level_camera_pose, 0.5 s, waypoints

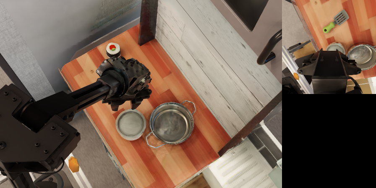R -37 748 269, -18 98 1, 97 17 18, 30. Camera 848, 0 93 36, 100 0 0
R491687317482598501597517518030

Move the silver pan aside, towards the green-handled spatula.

R505695319494600501591506459028
